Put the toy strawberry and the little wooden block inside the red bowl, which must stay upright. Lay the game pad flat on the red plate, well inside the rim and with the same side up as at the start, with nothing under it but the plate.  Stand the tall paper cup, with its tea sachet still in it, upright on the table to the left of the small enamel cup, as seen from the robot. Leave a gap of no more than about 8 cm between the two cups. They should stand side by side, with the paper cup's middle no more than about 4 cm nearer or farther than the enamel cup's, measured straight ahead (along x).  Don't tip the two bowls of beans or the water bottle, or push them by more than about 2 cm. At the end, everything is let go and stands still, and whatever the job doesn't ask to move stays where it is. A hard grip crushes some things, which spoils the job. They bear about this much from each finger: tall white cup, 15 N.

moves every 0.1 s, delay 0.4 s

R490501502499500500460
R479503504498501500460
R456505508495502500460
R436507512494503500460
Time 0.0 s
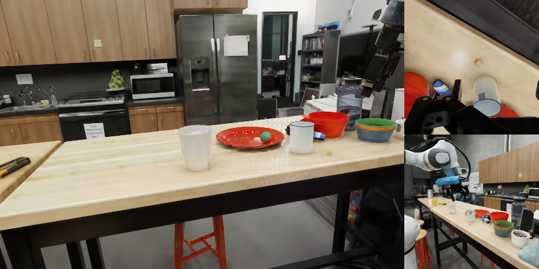C516 R604534413484596523425504433088e658487287

R421508517492504500464
R414508521491504499475
R411508524490505499485
R410508526489505500495
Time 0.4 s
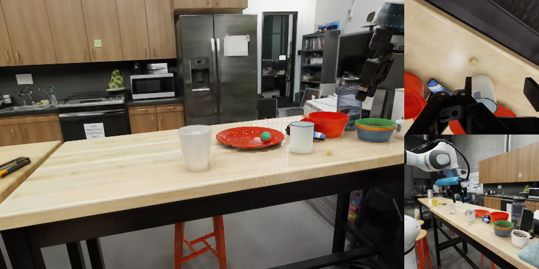C516 R596535413483596521425501434055e656483291

R409508526489505500500
R408507526489505500500
R408507526489505501500
R407507525490505501500
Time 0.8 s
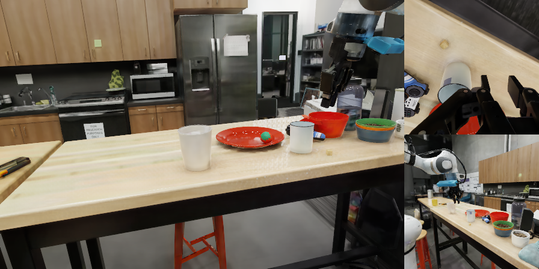C516 R572539416484598514423496437029e647474306

R406507525490506501500
R406507525490506501500
R405507524489506502500
R406507523489506502500
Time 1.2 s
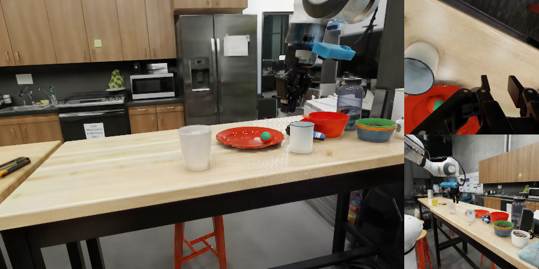C516 R547542421484599505420490440029e633468324

R413506521489505501500
R420505519489505500500
R436502515491504500500
R450500512493503500500
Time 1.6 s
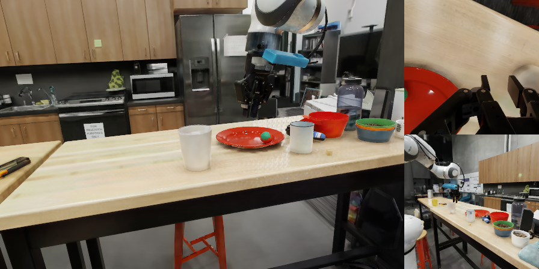C516 R521545427481598498418483446029e617468341

R469497508495502500500
R483494504496501500500
R492492501497501500500
R496492499497501500500
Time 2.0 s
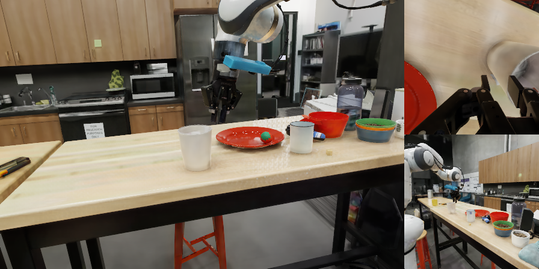C516 R502549431480598492416479450029e604473354

R497493498497501500500
R498494498497501500500
R498496499
R499498500
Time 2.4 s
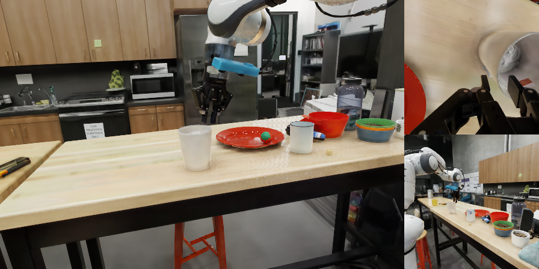C516 R498549433480598491416478451029e600476358

hold
hold
hold
hold
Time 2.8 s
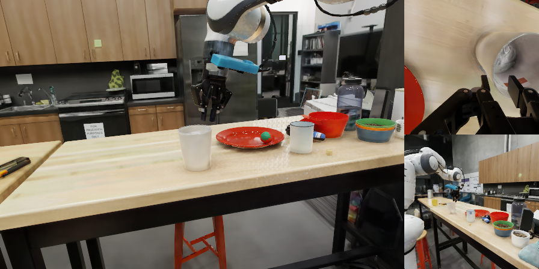C516 R497547432480597489416477452029e600476358

hold
hold
hold
R499505494
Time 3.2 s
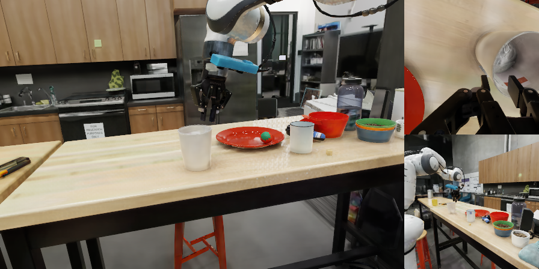C516 R497547432480597488415477452029e600476359

R499510488
R499521489
R500531491
R501532496
R501531498
R500521499
R500512500
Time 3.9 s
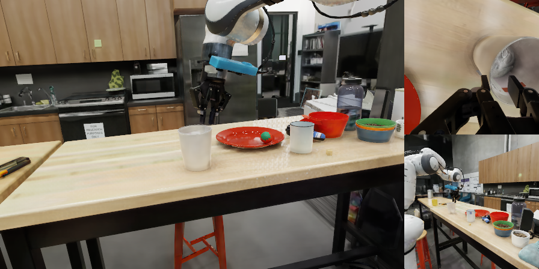C516 R497551430481597487416477452029e599477359

R499506500503500501477
R499503500503500501477
R499503500503500501479
R500503500503500501490
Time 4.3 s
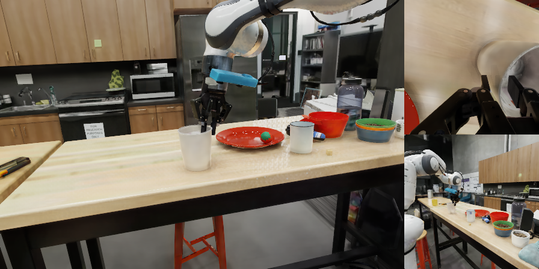C516 R497557429482597486415477453029e599477359

R501503500
R502502499
R504500499
R504498500
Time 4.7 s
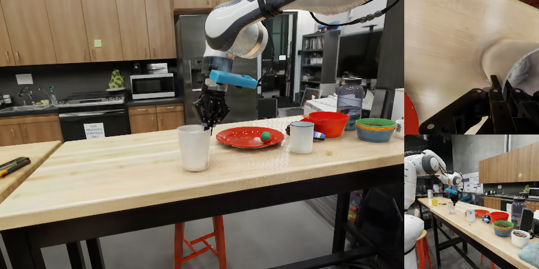C516 R496558430481597487415477453006e599477359

R505497500
R504498501
R503499501
R498501499
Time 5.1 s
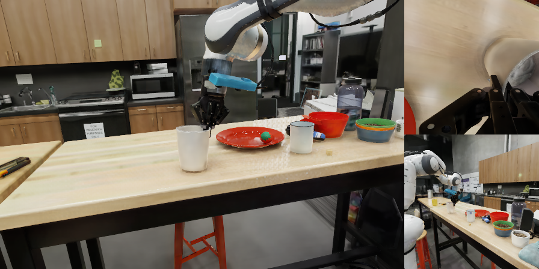C516 R496559429480597488415477452007e599477359

R494501498
R491500496
R488499495
R489488497
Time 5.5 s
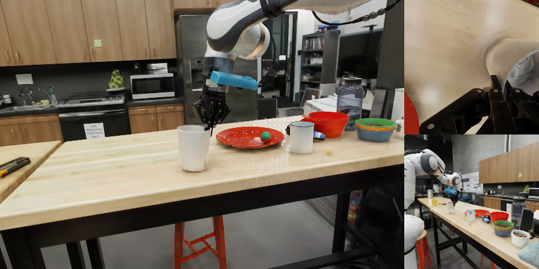C516 R497558429480597489415477452007e600476358

R490478499
R492473501
R495471501
R497479500
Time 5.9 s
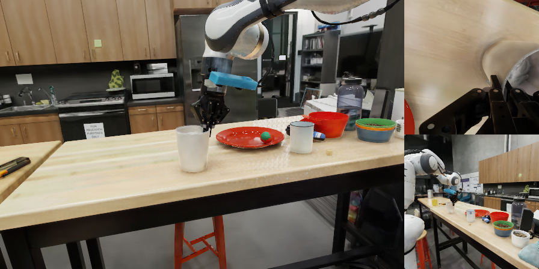C516 R495558427481597489416478451007e600476357

R498487500
R498494500497500498500
R498497500497500498500
R497498501
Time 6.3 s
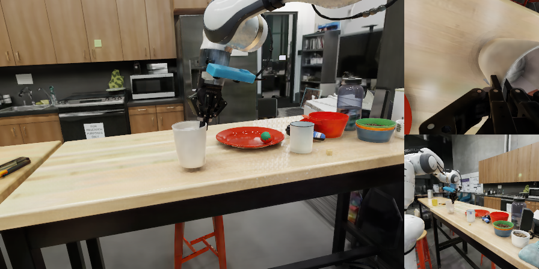C516 R494551427479597491416477451007e600476357

R496500503
R496502503
R497503502
R498502501
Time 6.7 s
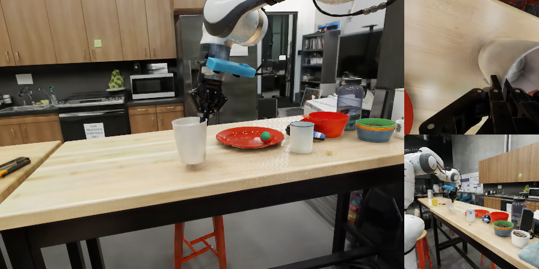C516 R494549426480597489416478451007e600476357

hold
hold
R501498499
R501498498
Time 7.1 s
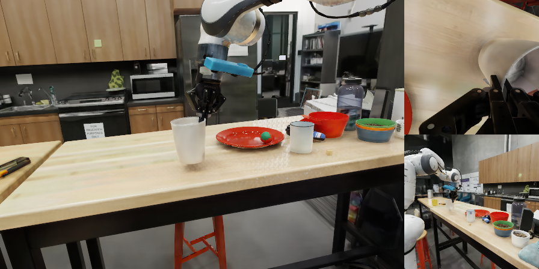C516 R493550427481597488415478452007e599477358

R501499498
R501499498
R501499498
R502500499
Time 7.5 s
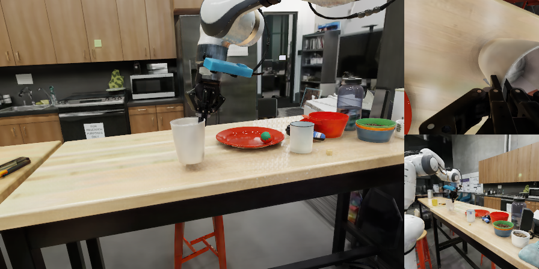C516 R493549428481597488415477452007e598477358

R502500499
R502500499
R502500499
R502500499
R513499500
R525499501
R550498503
R571498504
R587497504501499500500
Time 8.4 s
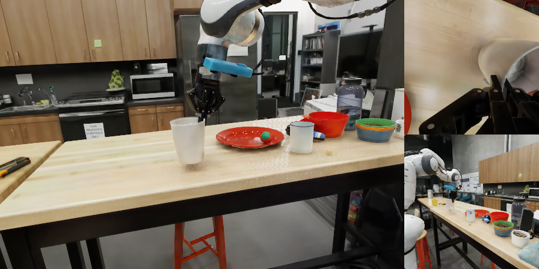C516 R493549428481597488415477452007e599476358

R595497501
R597498498
R596499496
R592503496
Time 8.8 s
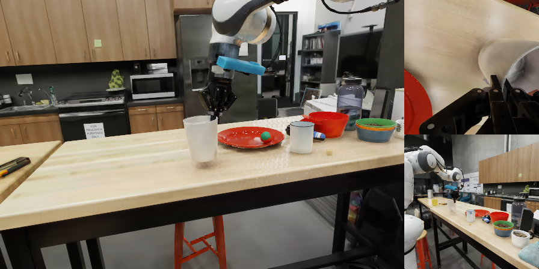C516 R509549431483598489414480452007e606473354

R588506496
R568514495500499503500
R549521495
R525523495
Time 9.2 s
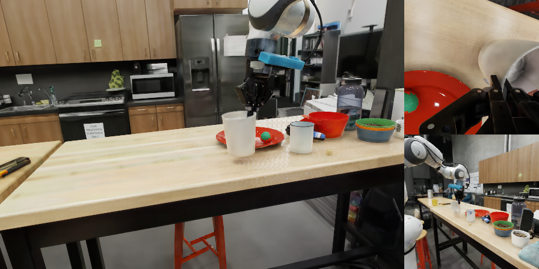C516 R538548434484598490414481452007e618468344

R508523498502498502500
R499520501502499503500
R497517503502499503500
R496511504502499503500
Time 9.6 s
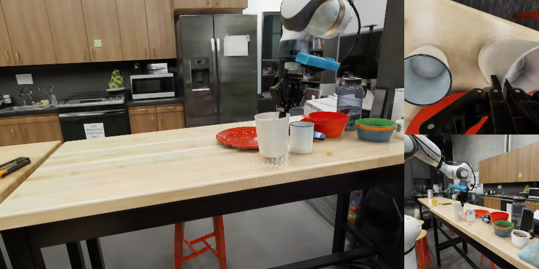C516 R557552432484598488414480453007e625467337

R495507505502499503500
R495505505502499503521
R494503505502499503521
R494503505502499503519
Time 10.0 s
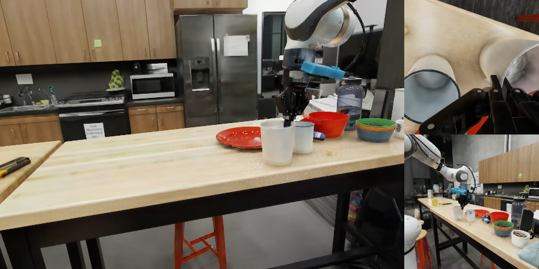C516 R558557431484598488414481453007e626467336

R494503505502499503509
R495503504502499503500
R496502502
R498501501
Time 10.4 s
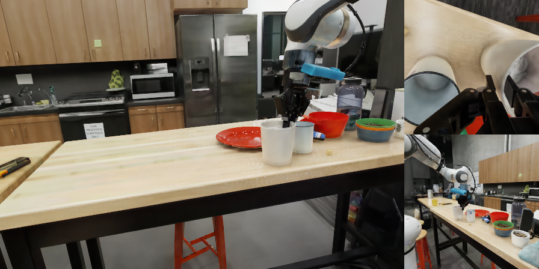C516 R558557431484598488414481453028e626467336

hold
hold
hold
hold
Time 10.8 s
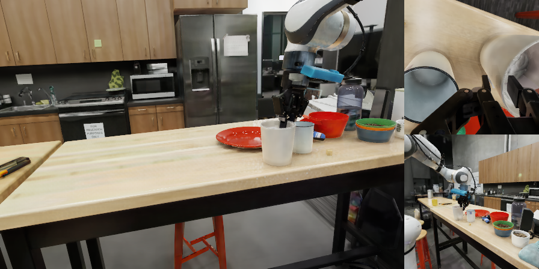C516 R557558432482598490415480452028e626467336

hold
hold
hold
hold
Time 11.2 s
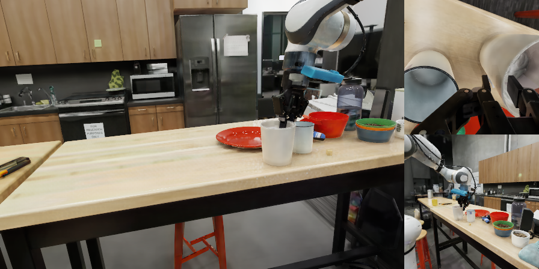C516 R557558432482598490415479452028e626467336

R500490500
R499480500
R498464502500503499500
R498451504500505498500
R496457516501518495500
R494469528502529492500
R493488537502537488500
R492503543502541485500
R490516548502543484540
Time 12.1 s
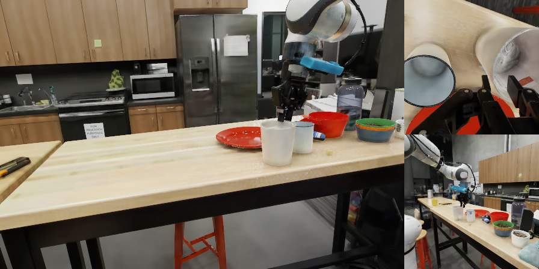C516 R555548435480598493413479455028e626467336

R489523553502544483540
R490529554501544483540
R491531555500544484534
R494535552498545484524
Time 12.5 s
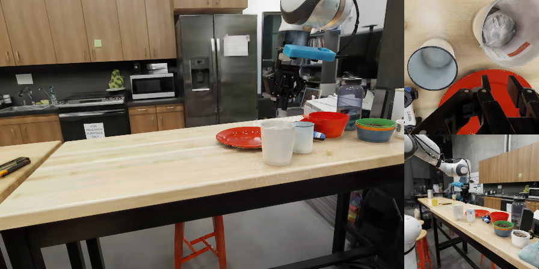C516 R553544443488599502401488491030e623467340

R498538549496545484515
R501543544495542484505
R503547541495540485500
R504543531496528488500
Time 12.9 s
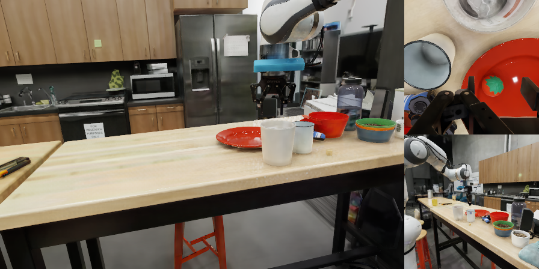C516 R550553456502600504406501533069e614471352

R504536522498518491500
R504520513499510493500
R504506508500506495500
R503498506500504496500
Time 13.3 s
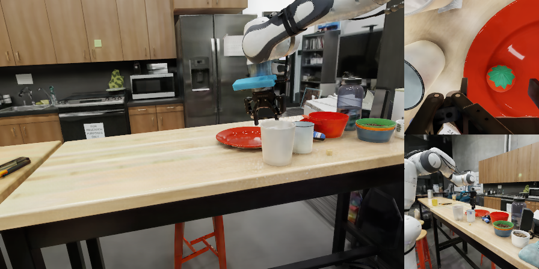C516 R550567465513599496425513565074e605478366

R504495504500503496500
R504497503500502496500
R505498502499502496500
R504499502499502496500
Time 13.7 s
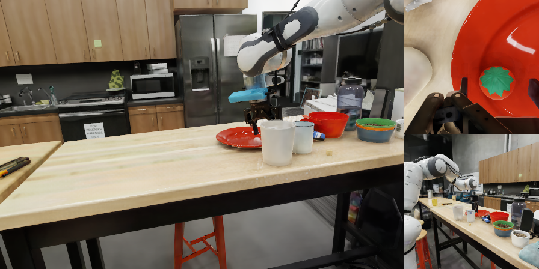C516 R550573468515599494430515570074e602482371

R502501502
R500502502
R499502501
hold
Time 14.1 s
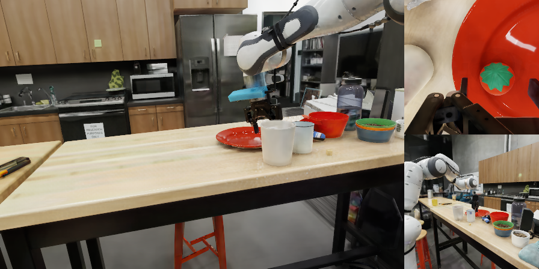C516 R551572468517598494431517571074e602482372

hold
hold
hold
hold
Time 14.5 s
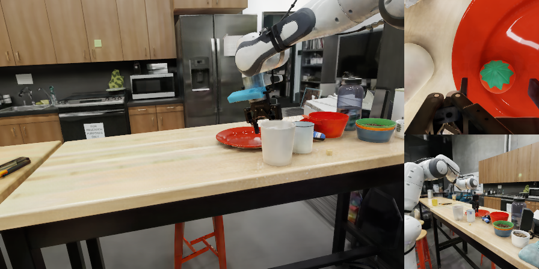C516 R551573469519598493432518571074e601483373

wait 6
R502503498500495501486
R503508497500490501486
R503515497500490501488
R503521498501492501500
R502517500502495502500
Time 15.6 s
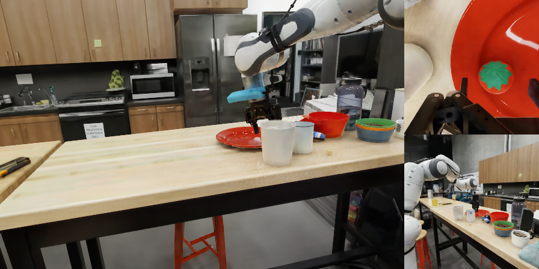C516 R551573469519598493432518571072e601483373

R502512501502497502500
R501506502502497502460
R501503502502497502460
R501502502501497502460
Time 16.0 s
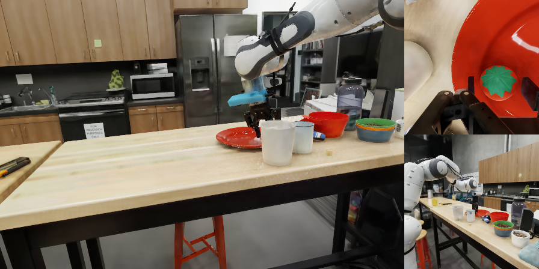C516 R551576468520598493428519566060e601483373

R501502502501498502460
R501502501501498502460
R501502500501499501460
R501502499500499501460
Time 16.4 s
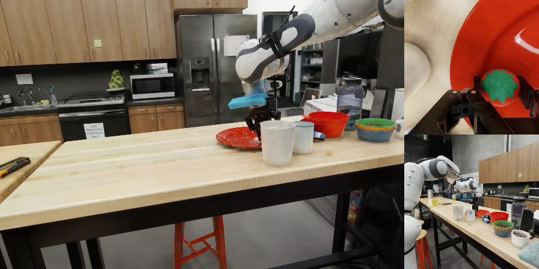C516 R551578468520598494427519566043e601483373

R501502499
R501502499
hold
hold
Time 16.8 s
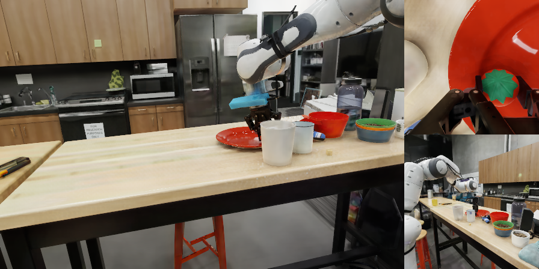C516 R552578468519598496426517565043e601482372

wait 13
R501490500
R503479500
R521463506501500500490
R538447512503500500490
R557437519506499501490
R570433522507499501490
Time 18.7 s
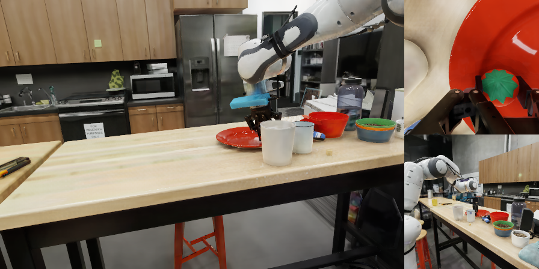C516 R552577468519598495426517565043e603482372

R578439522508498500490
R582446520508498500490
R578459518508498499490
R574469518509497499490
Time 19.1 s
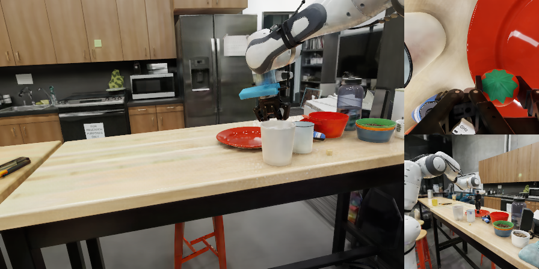C516 R565566473517598497425515565043e607479369

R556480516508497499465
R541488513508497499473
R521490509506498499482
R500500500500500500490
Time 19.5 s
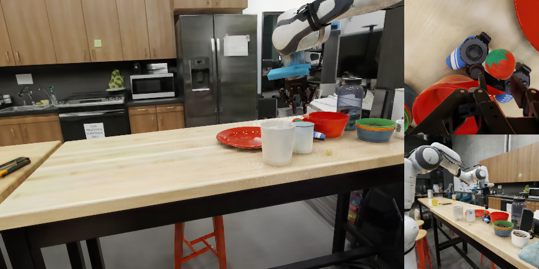C516 R591554479516599502425511565026e615474364

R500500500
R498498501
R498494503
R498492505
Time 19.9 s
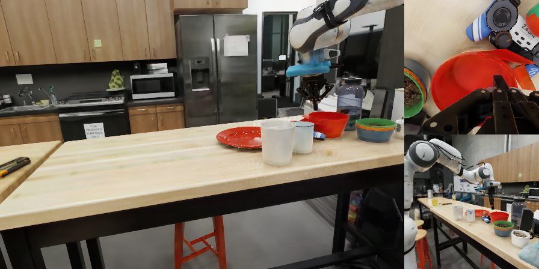C516 R601555481516599504425510565000e618473362

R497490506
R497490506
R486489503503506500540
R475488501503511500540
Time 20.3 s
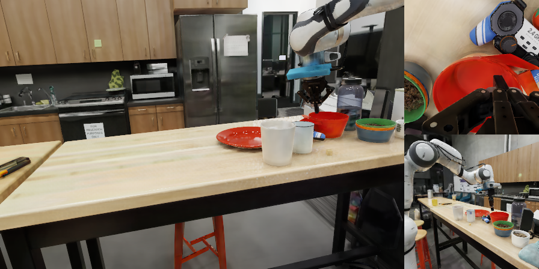C516 R601557480516599503425511565000e618473362

R453492497504522500540
R435497492504530499540
R432513499504530499533
R437528508504526499524
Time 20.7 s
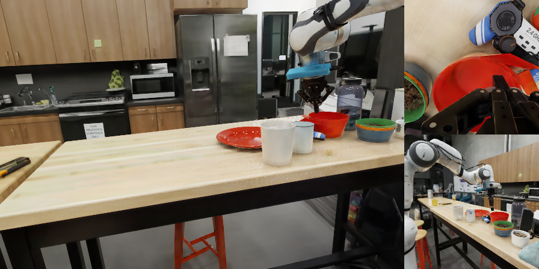C516 R600556480516599504427510567012e618473362

R459533514503517499514
R478533517503511499505
R490520516503506499500
R495507513503504500500
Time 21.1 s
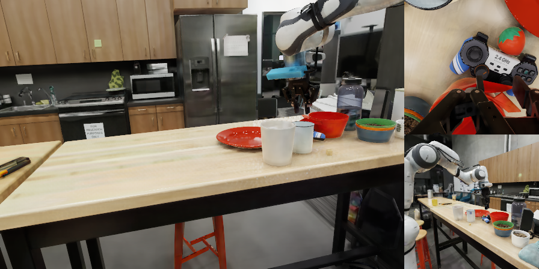C516 R582558477517599503446507584050e614474363

R496497511503503500500
R496493510503502500500
R496493509503502500500
R497495508503502500500
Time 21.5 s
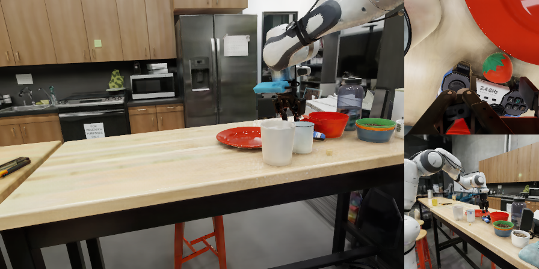C516 R577568478518598501453508588055e610477368

R497496507
R498499506
R499500504
R500501503
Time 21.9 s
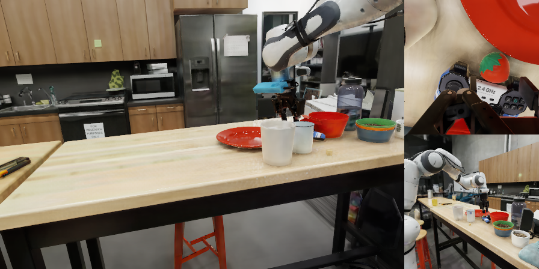C516 R577567480518598502454506589055e610478368

R500501501
hold
hold
hold
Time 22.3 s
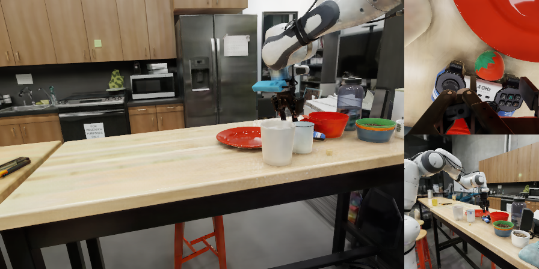C516 R576566481518598503455505589055e609478369

hold
hold
hold
hold
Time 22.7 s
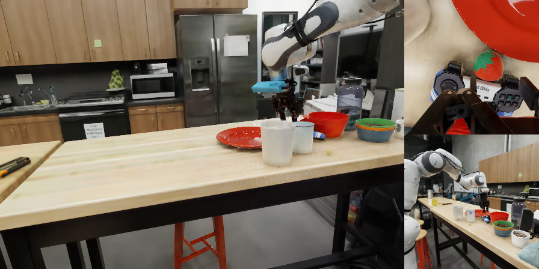C516 R576566481518598504455505589055e609478369

R501504498
R502509496499500500500
R503513495
R503517494498500500500
R503514495
R502510495
R501506496
R501504496
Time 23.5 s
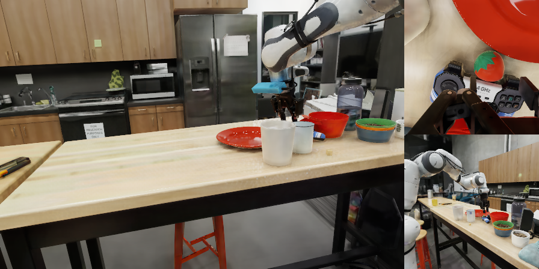C516 R576568481519598503455506589055e609478369

R500503496
R500503496
R500503496
R500502497
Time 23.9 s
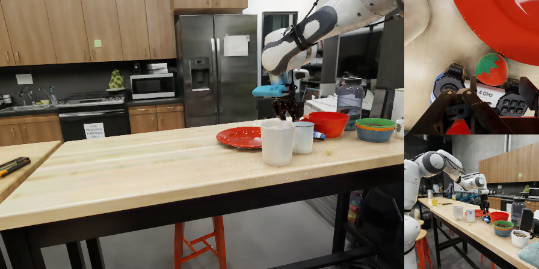C516 R577570481519598502455507589055e609479370

R500500497
R500499498
R500498498
R500498498
R500498498
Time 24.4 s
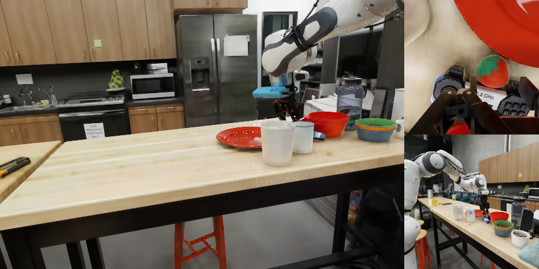C516 R577571480519598502455507589055e609478370

R500498498
hold
hold
hold
hold
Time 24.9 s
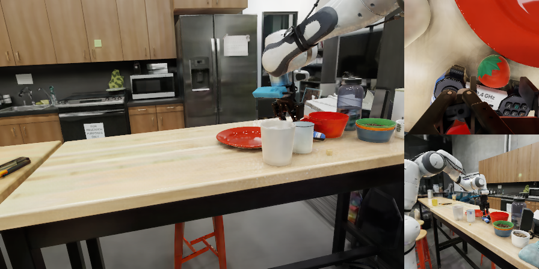C516 R577571480519598502455507589055e609478369

hold
hold
R500505501
R500510500
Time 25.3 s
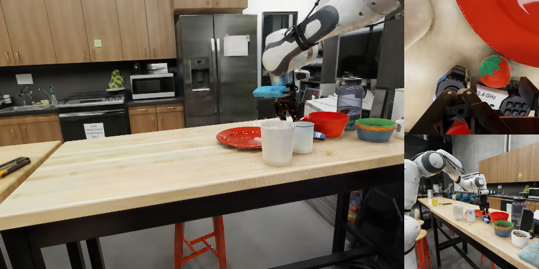C516 R577571479518598502455507589055e609478369

R500515500
R499518500
R499519501
R499519502
R498515503
R498510504
R498507504499501499460
